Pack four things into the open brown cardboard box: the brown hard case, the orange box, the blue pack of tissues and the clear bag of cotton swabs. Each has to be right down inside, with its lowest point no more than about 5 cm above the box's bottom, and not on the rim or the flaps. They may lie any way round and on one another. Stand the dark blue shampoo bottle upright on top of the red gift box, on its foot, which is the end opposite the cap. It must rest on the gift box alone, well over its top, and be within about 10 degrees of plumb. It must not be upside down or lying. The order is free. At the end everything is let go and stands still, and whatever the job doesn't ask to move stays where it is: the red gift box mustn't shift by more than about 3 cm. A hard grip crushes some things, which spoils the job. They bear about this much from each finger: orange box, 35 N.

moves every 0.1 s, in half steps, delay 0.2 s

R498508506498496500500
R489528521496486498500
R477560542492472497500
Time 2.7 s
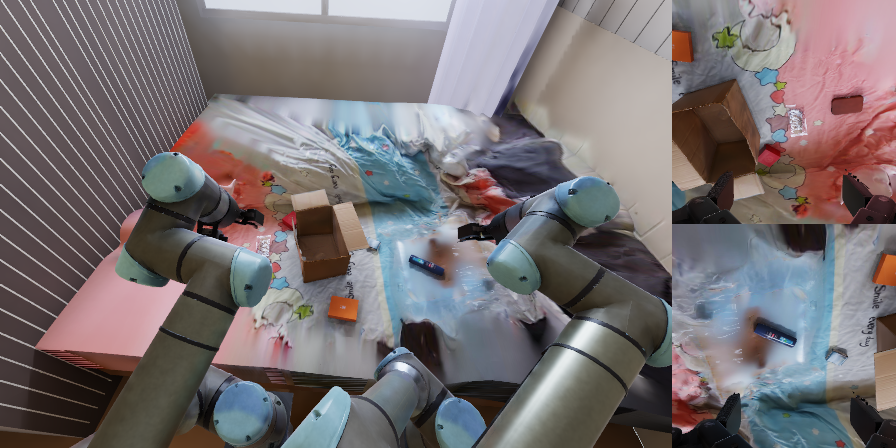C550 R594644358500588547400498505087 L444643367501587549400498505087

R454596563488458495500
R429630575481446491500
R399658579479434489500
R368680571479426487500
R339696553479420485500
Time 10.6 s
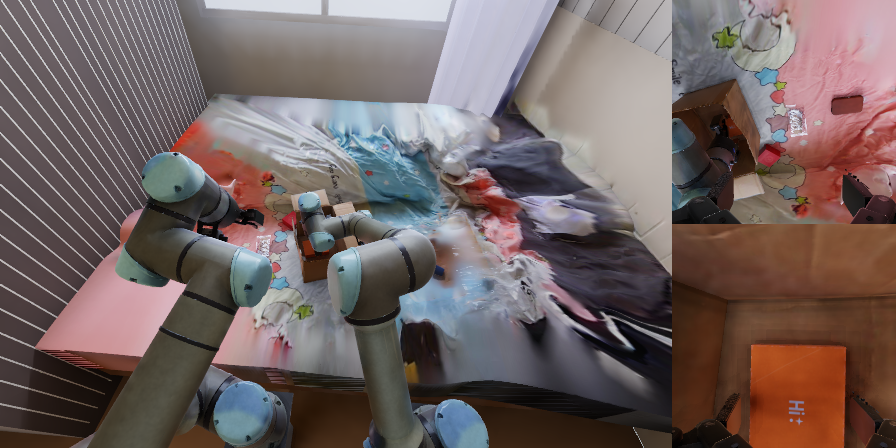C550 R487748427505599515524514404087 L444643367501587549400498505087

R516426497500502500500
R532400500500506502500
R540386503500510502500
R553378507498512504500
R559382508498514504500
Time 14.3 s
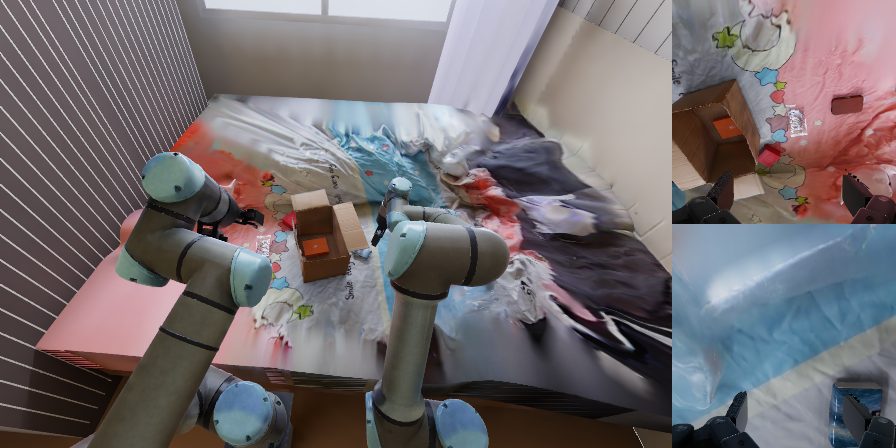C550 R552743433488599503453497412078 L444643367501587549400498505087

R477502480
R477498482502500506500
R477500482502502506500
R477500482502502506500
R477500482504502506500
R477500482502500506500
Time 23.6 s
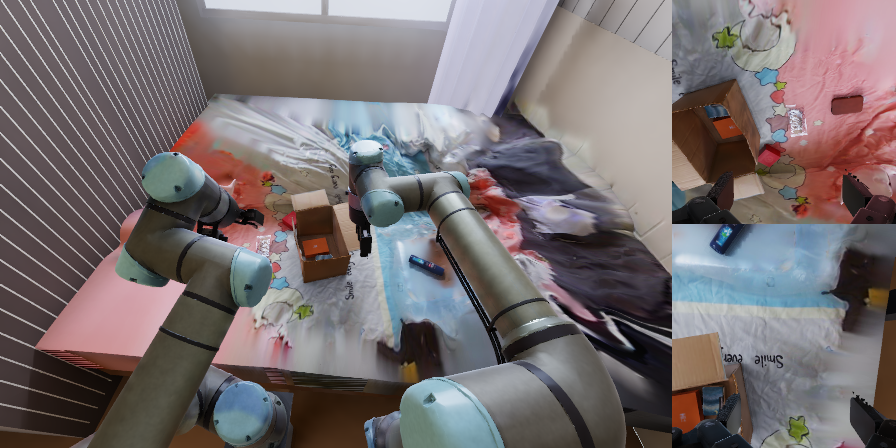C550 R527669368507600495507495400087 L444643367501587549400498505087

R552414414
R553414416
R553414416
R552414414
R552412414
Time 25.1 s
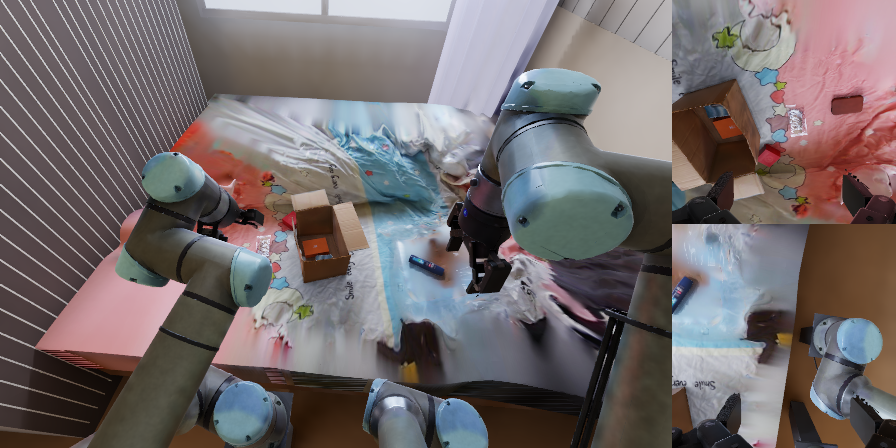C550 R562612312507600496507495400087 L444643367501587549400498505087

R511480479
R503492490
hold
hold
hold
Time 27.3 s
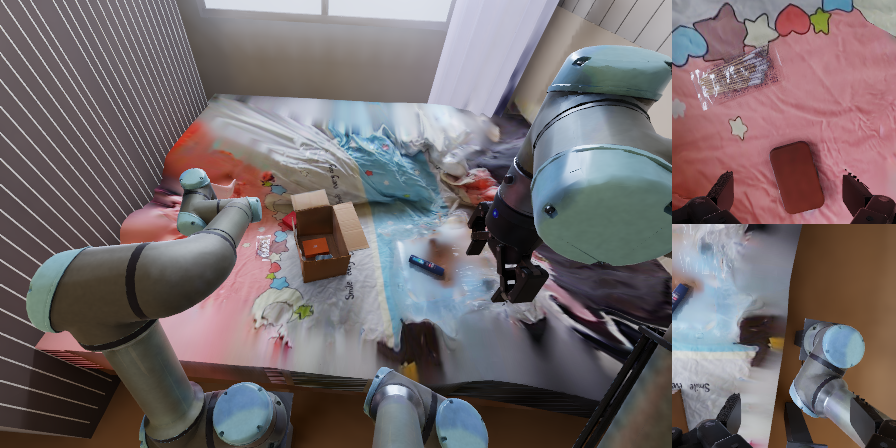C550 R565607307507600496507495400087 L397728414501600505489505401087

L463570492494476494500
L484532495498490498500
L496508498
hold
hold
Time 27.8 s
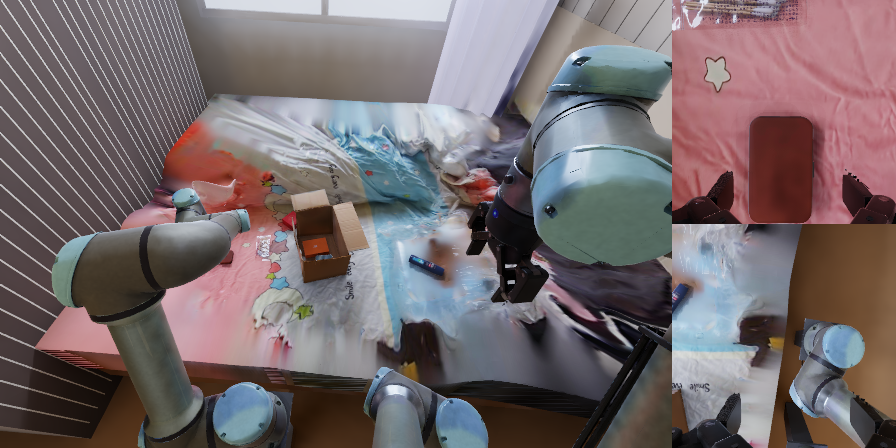C550 R565607307507600496507495400087 L389744412504600501509501400087

hold
L502508506
L505518510498502500500
L507528512
L505528508
L502530504
L502530502
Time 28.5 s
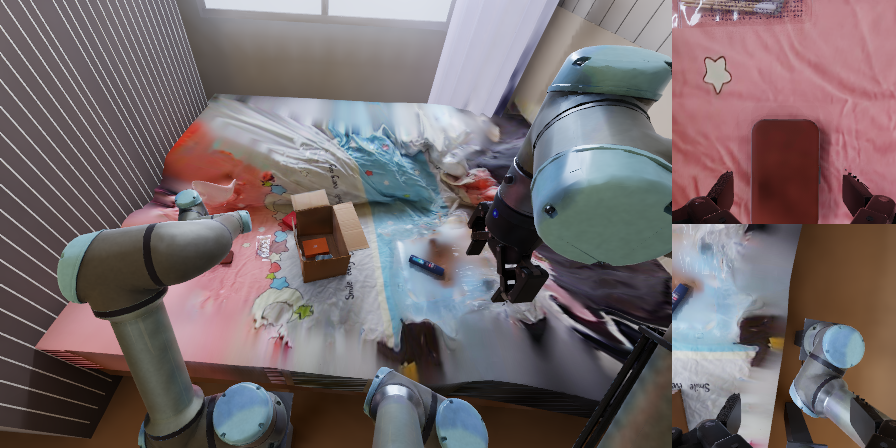C550 R565607307507600496507495400087 L389747414504600501508500400087

L502526500
L502520500
L500512498500500500460
L500506500500500500460
L500502500500500500460
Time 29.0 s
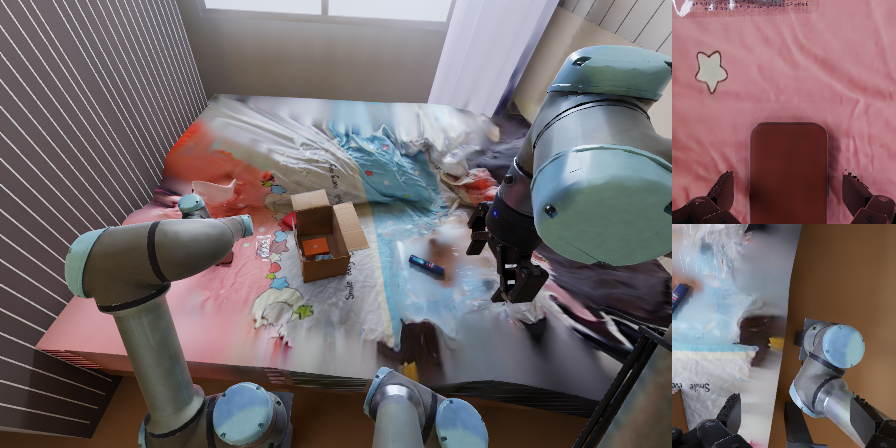C550 R565607307507600496507495400087 L390752414504600501508500400086

L500502500500500500460
L500502500500500500460
L500502500500500500460
L506490502500500500460
L514476501
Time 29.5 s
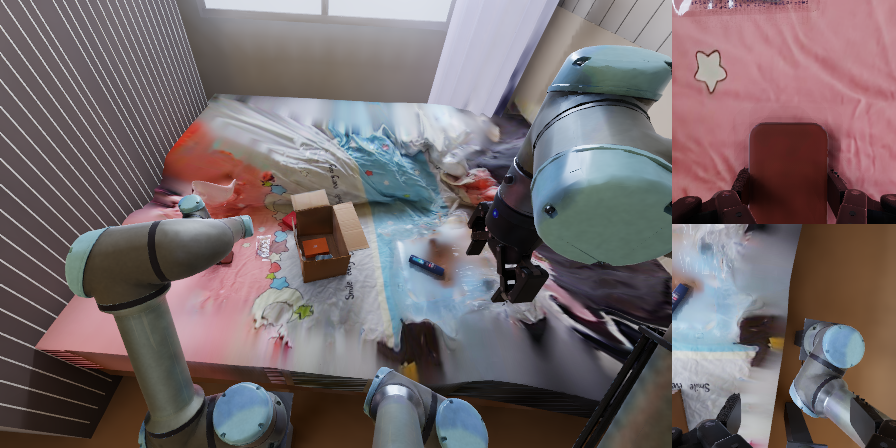C550 R565607307507600496507495400087 L390752414504600501508500400063

L536458506
L551446511
L579438515
L595432518
L607428519
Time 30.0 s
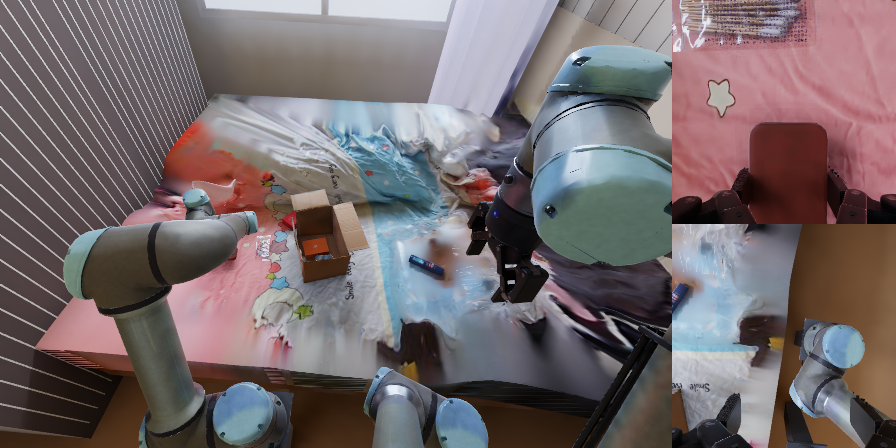C550 R565607307507600496507495400087 L398744416504600501508500400063

L608428521
L606428521
L608428523
L606426521
L608426523
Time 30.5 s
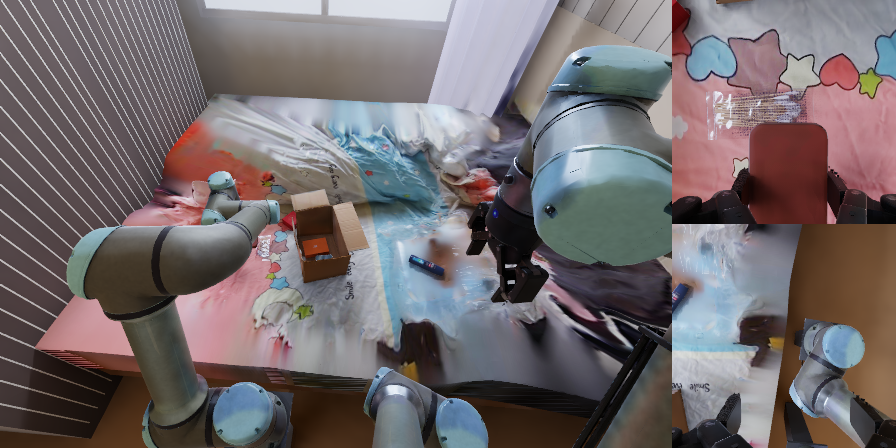C550 R565607307507600496507495400087 L423728420504600500508500400063

L606426521
L608428521
L608428521
L608428523
L608428521
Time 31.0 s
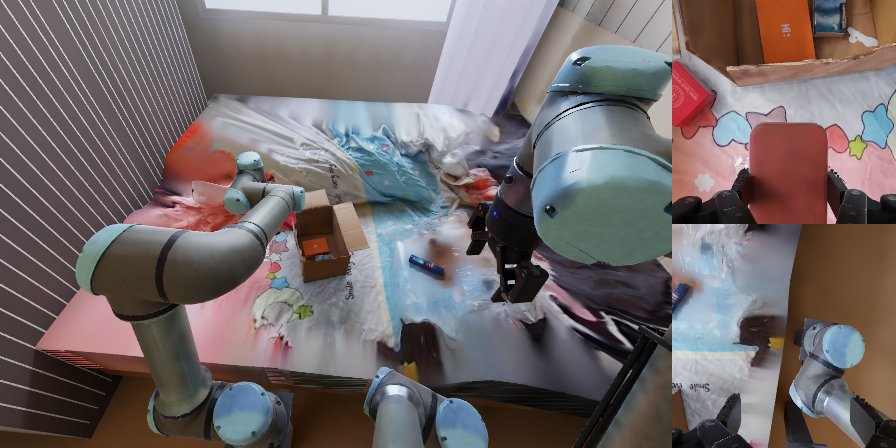C550 R565607307507600496507495400087 L447712425504600500508500400063

L608428521
L595436518
L583442517
L561460512
L547470509
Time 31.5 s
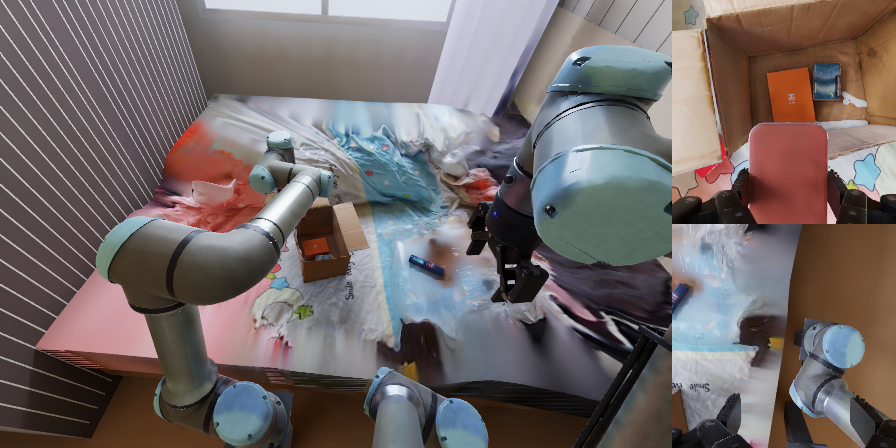C550 R565607307507600496507495400087 L470697430504600501508500400063

L522486505
L510494501
hold
hold
L512520497
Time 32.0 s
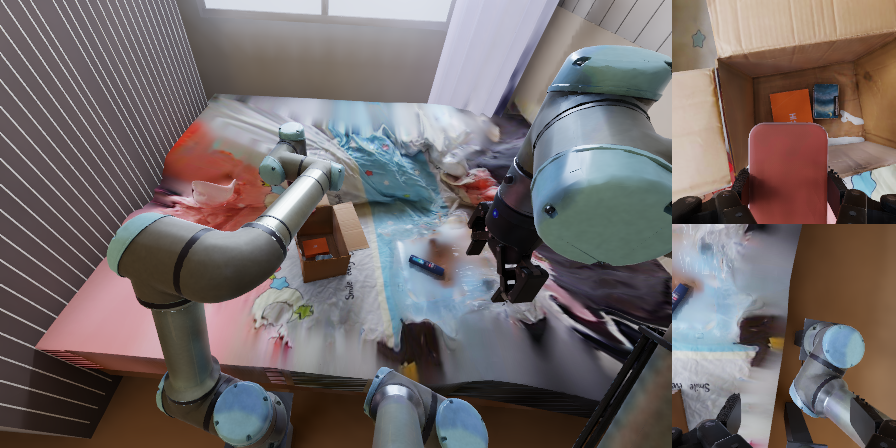C550 R565607307507600496507495400087 L476693431504600501508500400063

L541574485498494498490
L574640463496488498490
L592686438494482498490
L589690418494482498490
L571664415496484498490
L544608435498488498490
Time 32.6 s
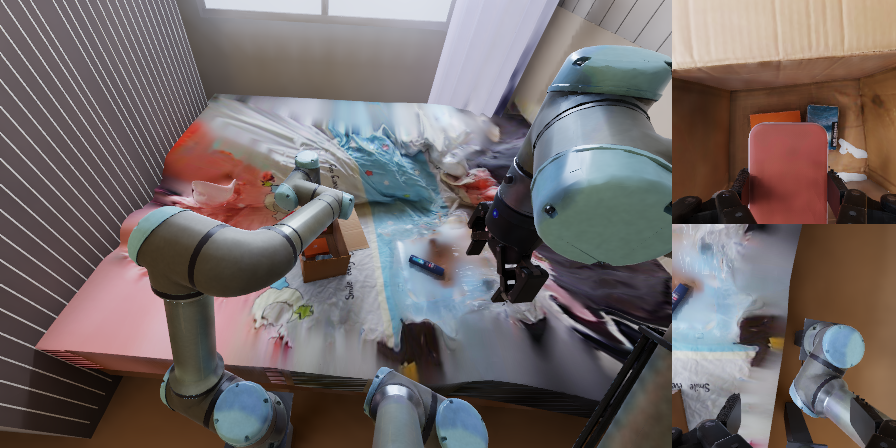C550 R565607307507600496507495400087 L491723421505600498517497402063

L520550467498494500490
L505512492
hold
hold
hold
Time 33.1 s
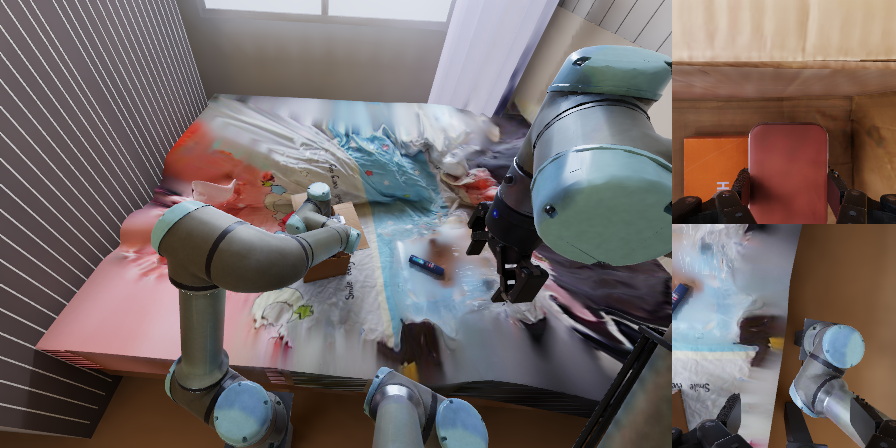C550 R565607307507600496507495400087 L496737413505600497522496403063

hold
L502508498
L502516496500500498490
L504524496
L502524498
L500526500
L500524500
L500520500
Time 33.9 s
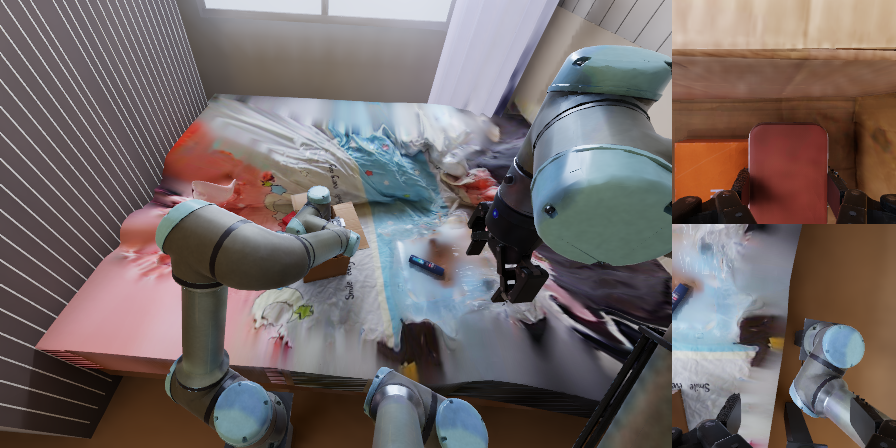C550 R565607307507600496507495400087 L497741412506600497522496403063

L500514500
L500508498500500500514
L500504498500500500514
L500502500502500500514
L500500500502500500509
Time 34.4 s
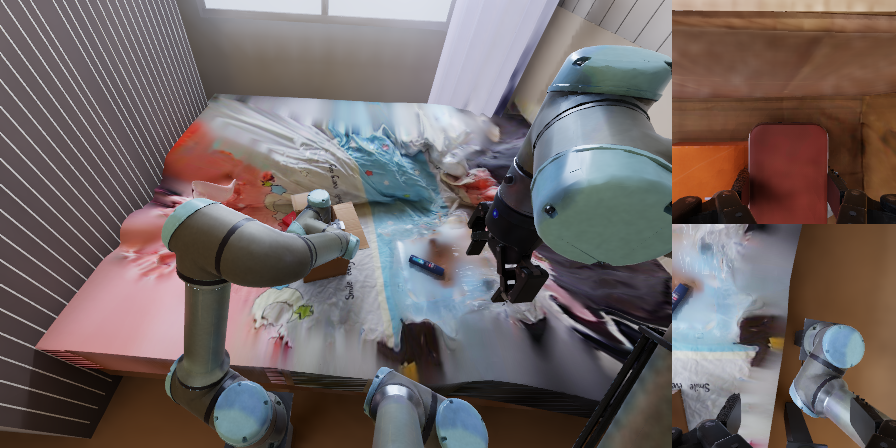C550 R565607307507600496507495400087 L497744412506600497522495403067

L498486500
L498470502
L494446506500506500500
L489432511500512500500
L479416513502526500500
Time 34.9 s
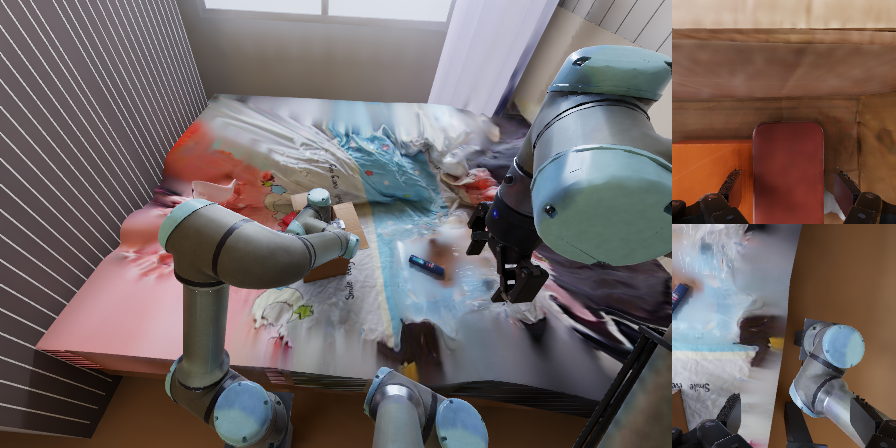C550 R565607307507600496507495400087 L496740412506600497521496402077

L473412516502534498500
L465416516502542498500
L463424518502542500500
L459432515502542500500
L457436515502540500500
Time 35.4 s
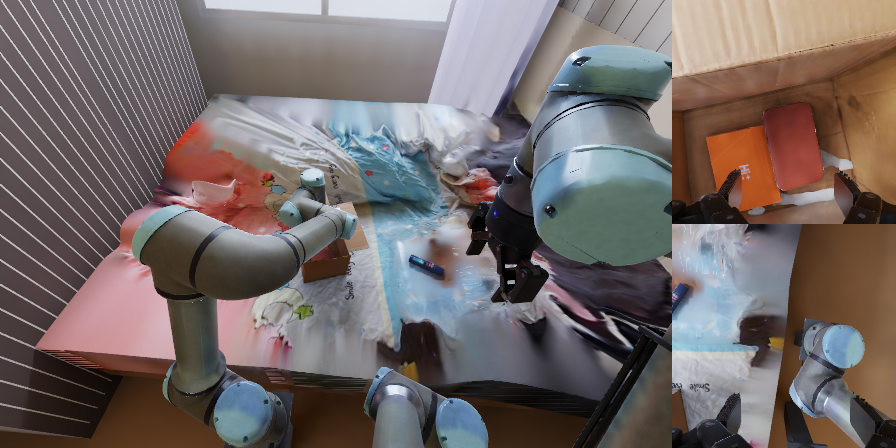C550 R565607307507600496507495400087 L490722416506600496495496400077

L453444513502540500500
L451450513502542500500
L445456512502542500495
L443458512502542500495
L441460510502540500500
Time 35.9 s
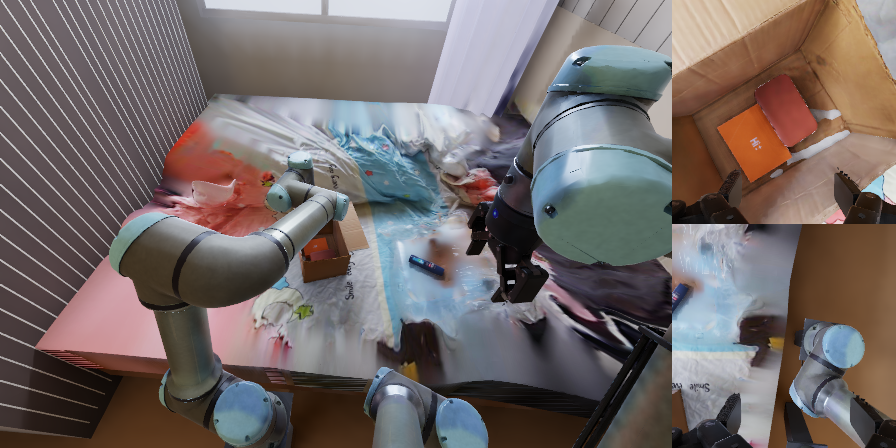C550 R565607307507600496507495400087 L479710419504600495462497407076

L441460510502542500500
L438460508502542500500
L438458508502542500500
L432456507502540500500
L430454507502540500500
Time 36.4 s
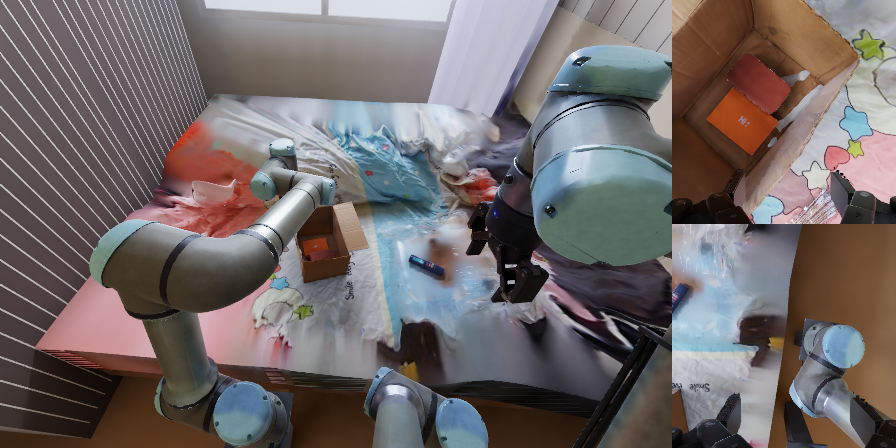C550 R565607307507600496507495400087 L466701420503600495434498425071

L430456507502536500500
L436458506500532500500
L448466503500524500500
L458472503500518500500
L476486502502510500500
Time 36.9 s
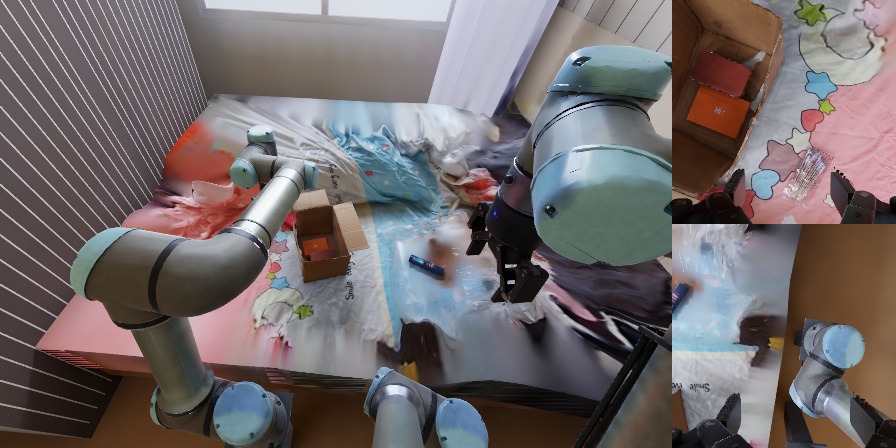C550 R565607307507600496507495400087 L451692422502600495416499446071

L488490503
hold
hold
hold
L494516504500502500500
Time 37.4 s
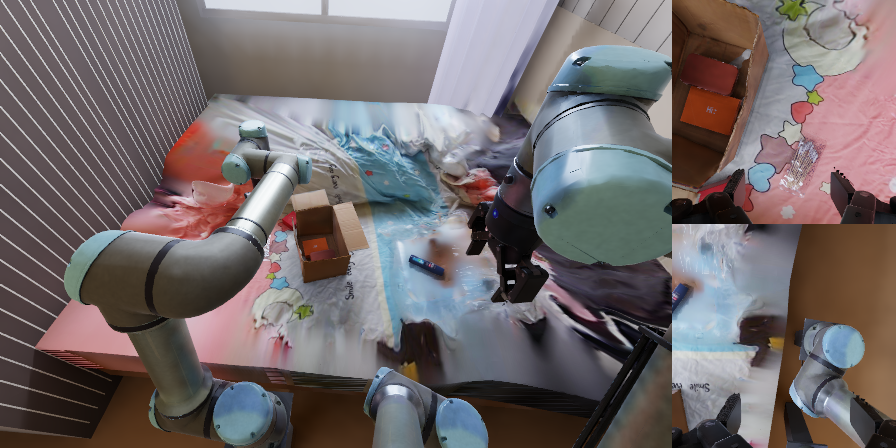C550 R565607307507600496507495400087 L448690422501600495414499449071

L483562513500512500500
L467626520500526500500
L451678519502538500500
L440706508502546500500
L435710492502546500500
L438694476500544502500
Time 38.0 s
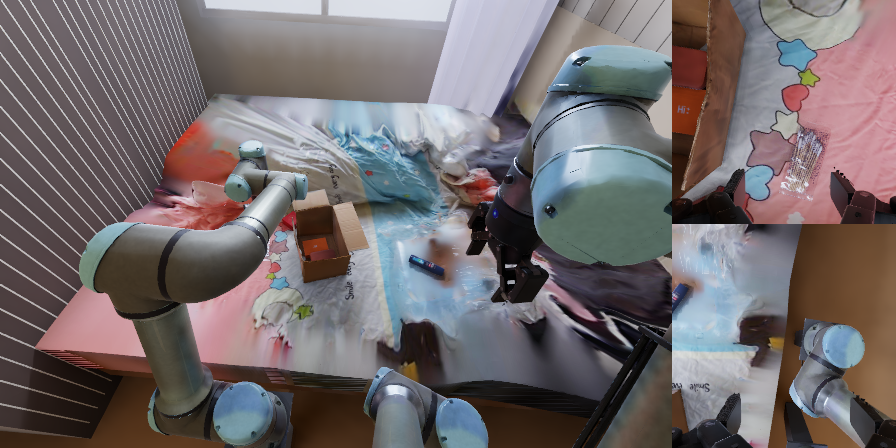C550 R565607307507600496507495400087 L440718425501600497405500469071

L450656469500536502500
L468600474500524500500
L485546487500510500500
L496512496
hold
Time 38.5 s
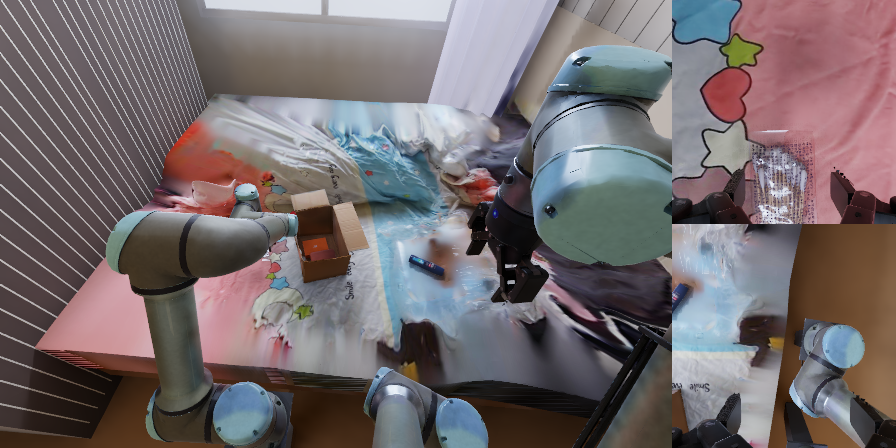C550 R565607307507600496507495400087 L431749421500600497400499493071

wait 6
L502502498
L502504500500498500500
L504504500500496500500
L504504502
L504504502500496500500
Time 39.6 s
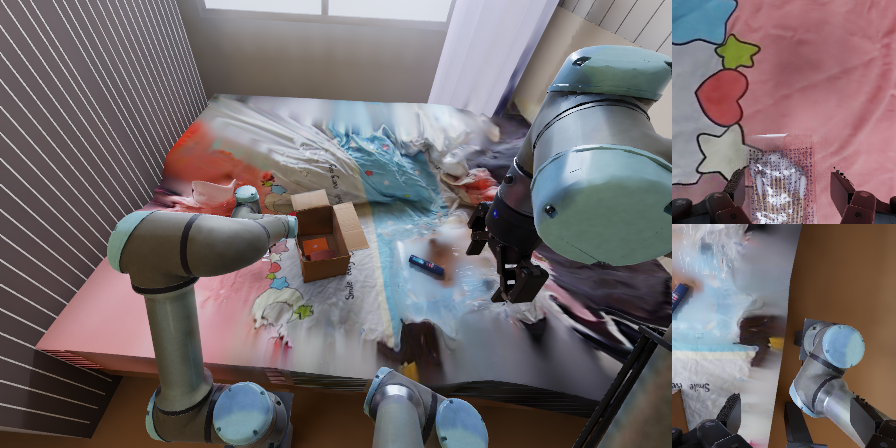C550 R565607307507600496507495400087 L431749421499600497400499492071

L504504502
L504504502500496500500
hold
L502502502
L500504500
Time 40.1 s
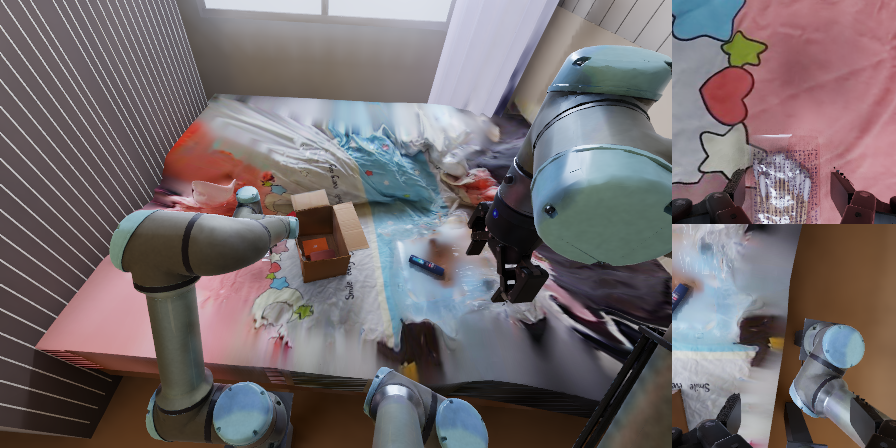C550 R565607307507600496507495400087 L432750421499600496401499489071

L500506500500498498500
L500506500
L500504502
L500504502
L500504502
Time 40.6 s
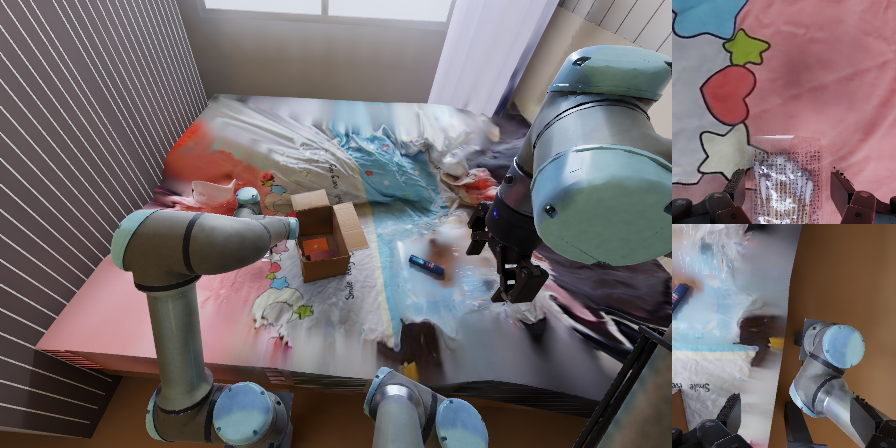C550 R565607307507600496507495400087 L432751420500600496401500489071

L500504502
L500504500
L500506500
L500506500
L500506500
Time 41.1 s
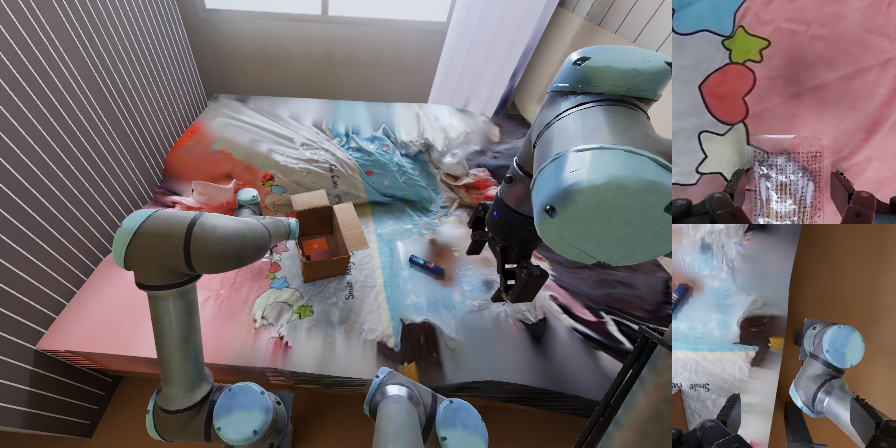C550 R565607307507600496507495400087 L432752421500600496401500488071

L500504500
L500506500
L500506500
L500504500
L500502500
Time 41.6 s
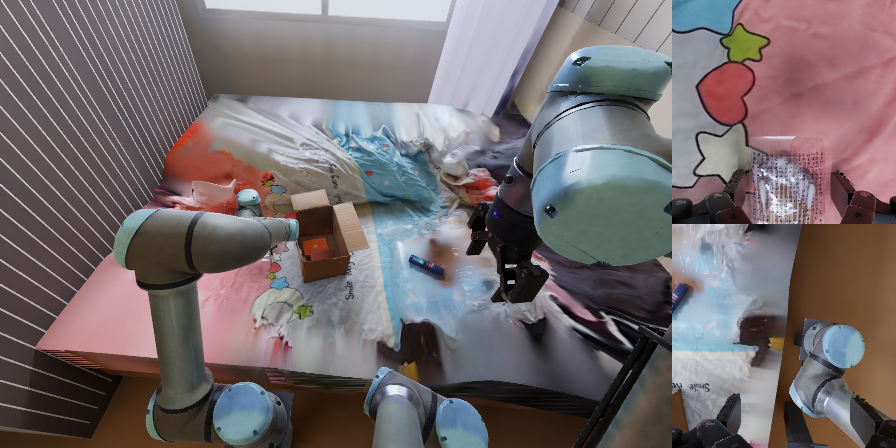C550 R565607307507600496507495400087 L432754421500600496401500488071

L500504502
L500504502
L500504500
L500500500
hold
hold
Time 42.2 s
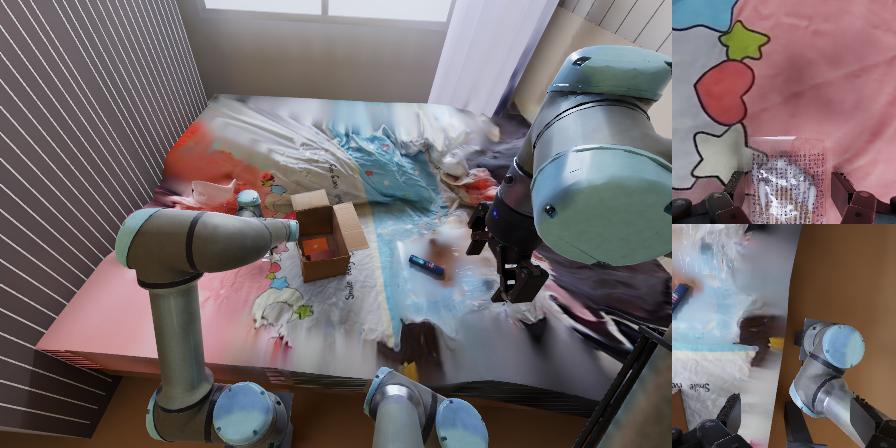C550 R565607307507600496507495400087 L432754421500600497401500488072

hold
L500496500
L500494500
L500492502500498500488
L500490502500498500488
L500492502500500500460
L498496500500500502460
L498498502502500502460
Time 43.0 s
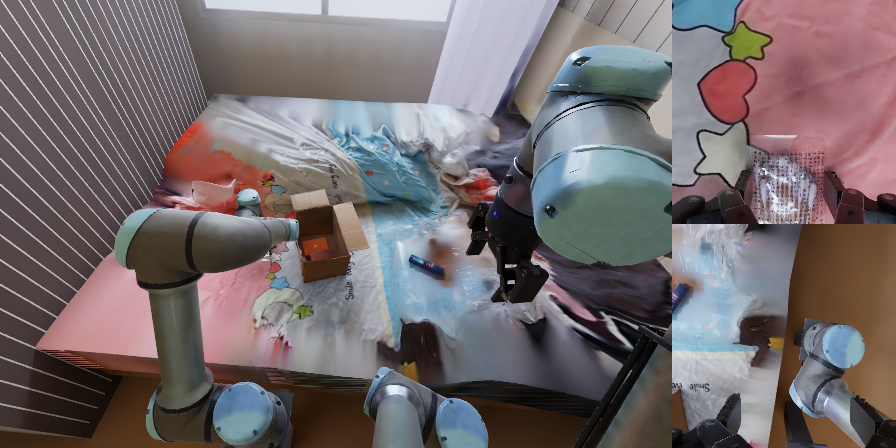C550 R565607307507600496507495400087 L432753421500600496401500488059

L498498500500500502460
L500486500500500500460
L502474500500500500460
L508448505502504500490
L511430507502508500490
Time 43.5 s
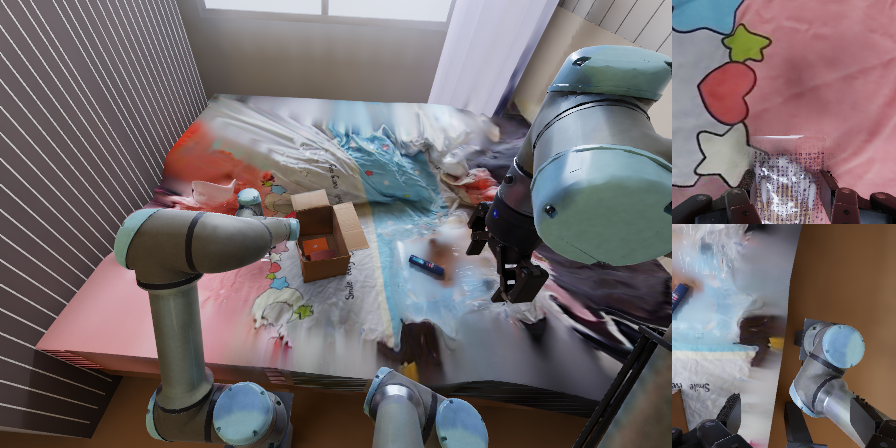C550 R565607307507600496507495400087 L432752421500600496401499488053

L521406511500522500490
L527394512500532498490
L533390514502540498490
L533398512502540498490
L535406512502540500490
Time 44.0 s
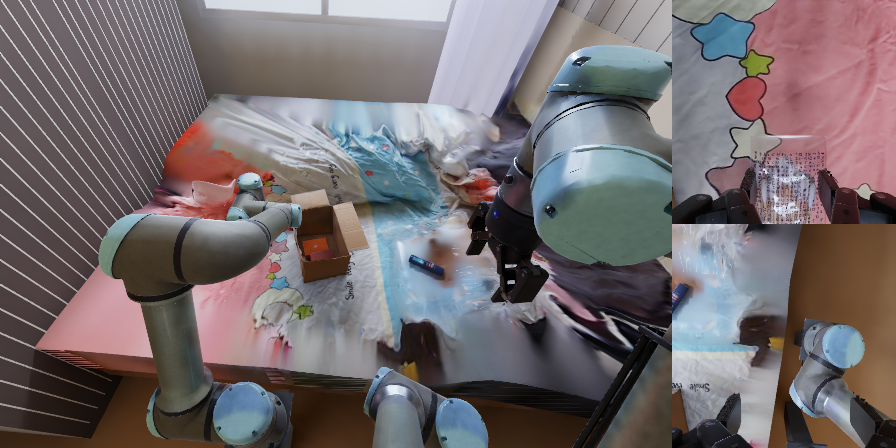C550 R565607307507600496507495400087 L437732423500600496400500506053

L535410512502540500490
L541416511502540500490
L545420509502540498490
L559430508502540498490
L567436506502540498490
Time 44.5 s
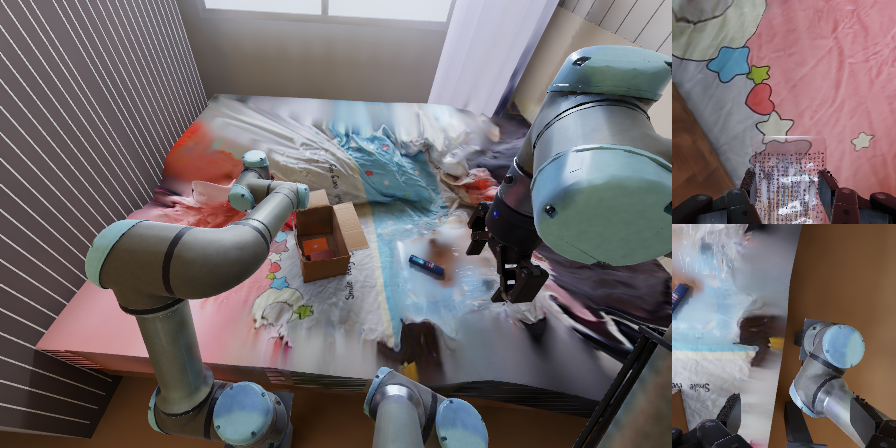C550 R565607307507600496507495400087 L446713425499600497407500537053

L580442505502540500490
L584440502502540500490
L582444501502536498490
L574448499502530498490
L558460498500520498490
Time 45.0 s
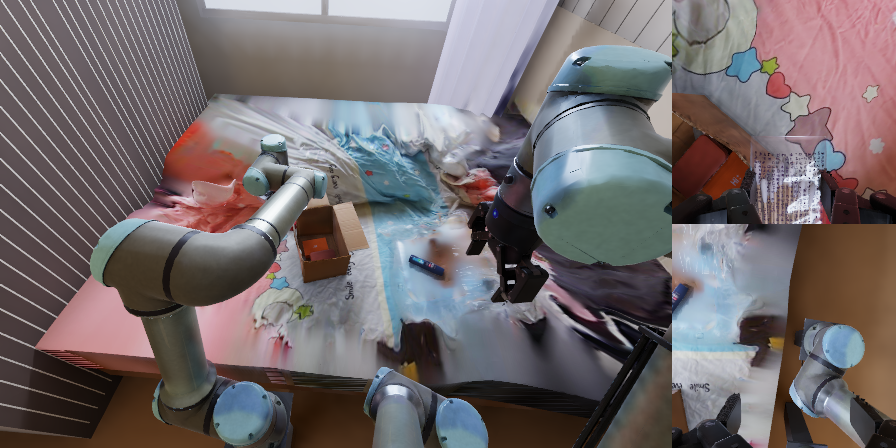C550 R565607307507600496507495400087 L463700426499600498423501564053

L546468499500514500490
L522482501500508500490
L510492501
hold
hold
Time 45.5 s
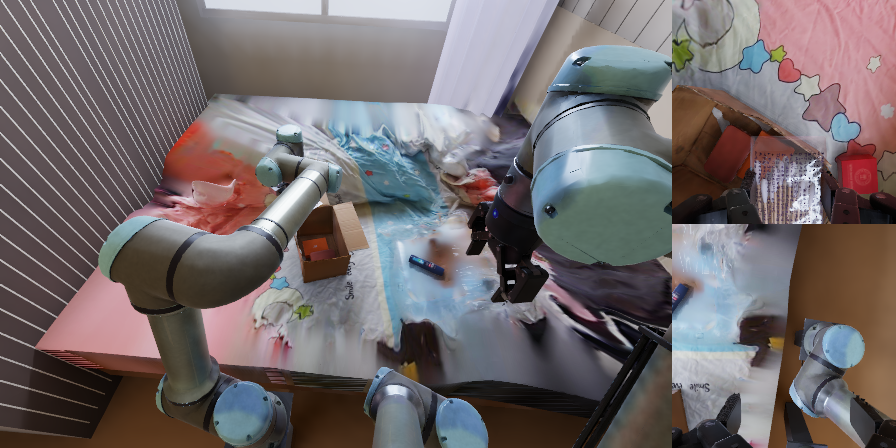C550 R565607307507600496507495400087 L472694426500600498431501572053

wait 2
L516526495502512500490
L553588480502536498490
L584642462502560498490
L575632459500556498490
L538570475500530500490
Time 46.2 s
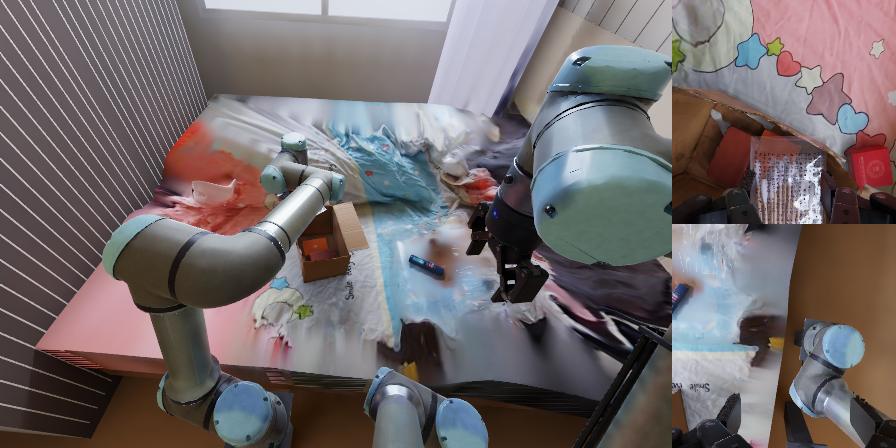C550 R565607307507600496507495400087 L480707423500600499446501584053

L512518493500508500490
hold
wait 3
L500512502
L498522506
L497530508
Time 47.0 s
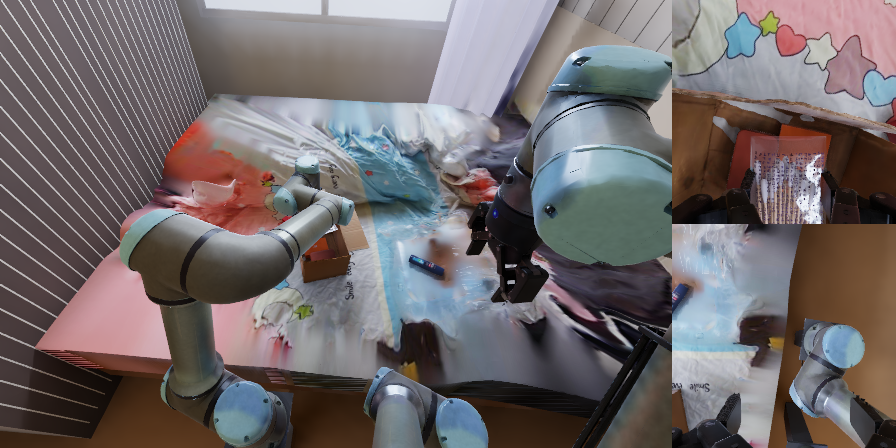C550 R565607307507600496507495400087 L485716420500600499457501590053

L495528508
L497530508
L497530508
L497530508
L494528506
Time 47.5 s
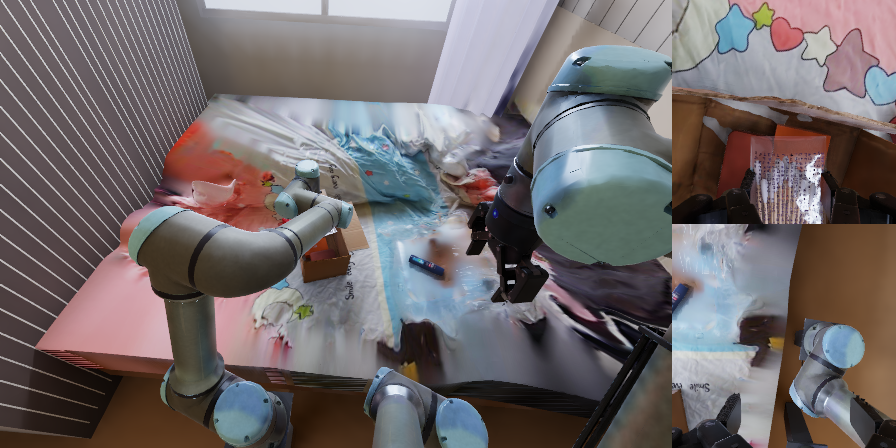C550 R565607307507600496507495400087 L484722422500600499457501590053

L496530506
L496530506
L497530508
L495530508
L496530506
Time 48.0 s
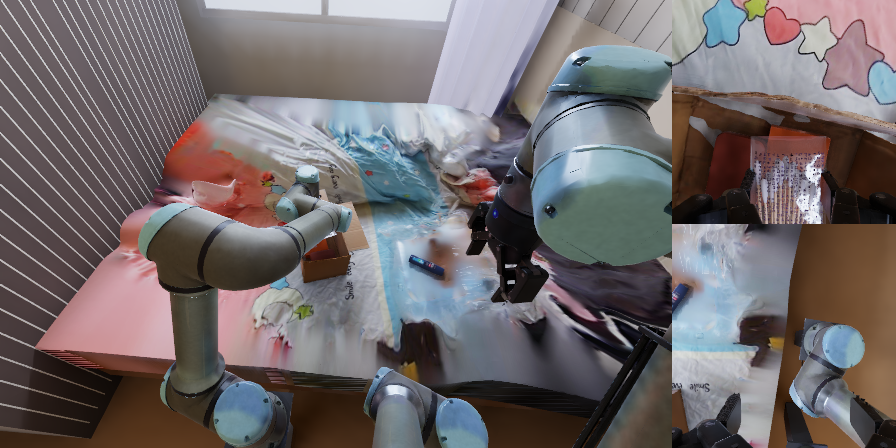C550 R565607307507600496507495400087 L484729424500600499457501590053

L496530506
L496530504
L496532504
L496532504
L498530504
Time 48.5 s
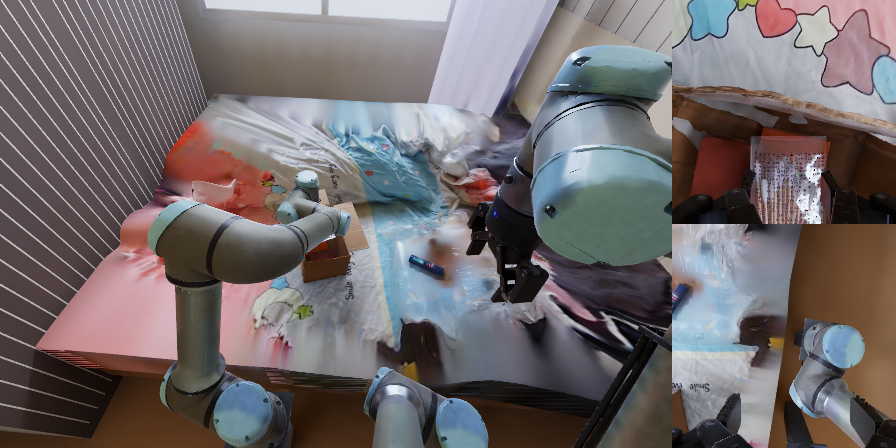C550 R565607307507600496507495400087 L483735425500600499457501590053

L498530502
L498530500
L498526500
L498520500
L498510500500500500520
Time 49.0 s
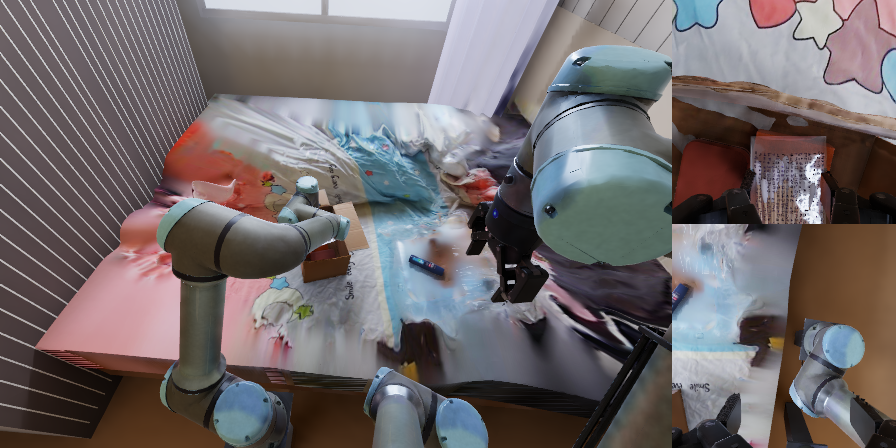C550 R565607307507600496507495400087 L483742426500600499457501590053

L498506498500500500519
L498502498500500500520
L498502498500500500513
L500486500
L502472500
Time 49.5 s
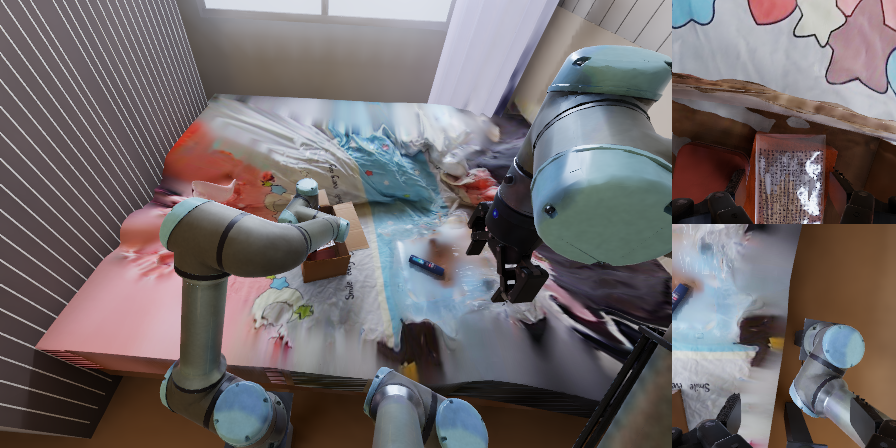C550 R565607307507600496507495400087 L483743426500600499457501590072

L514444497502502502500
L524430494502506504500
L545408491501514510500
L557398488501518514500
L573394485501524518500
